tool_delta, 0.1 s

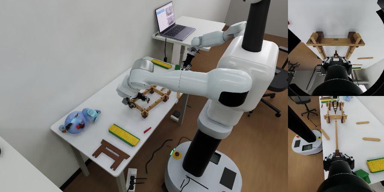R 334 912 1287, -36 86 -35, -71 0 71, 22. L 24 902 966, 49 71 51, -72 0 69, 25. Camera 962, 0 67 74, 100 0 0

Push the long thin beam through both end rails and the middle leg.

R513500506500500499478 L503499503500500500475
